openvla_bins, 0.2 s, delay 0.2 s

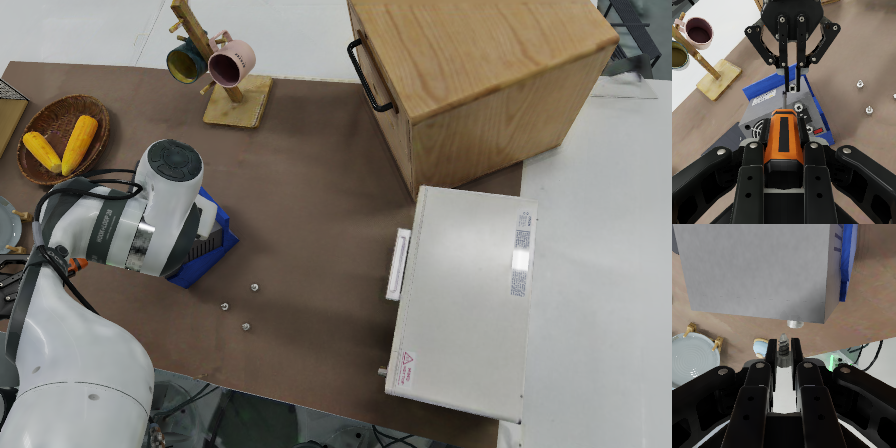R -367 32 852, -46 34 82, 51 86 -8, 14. L -481 80 769, 71 -39 58, 51 86 -4, 25. Camera 924, -18 -35 -92

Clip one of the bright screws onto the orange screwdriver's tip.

129 128 128 128 128 128 0 128 128 128 128 128 128 0
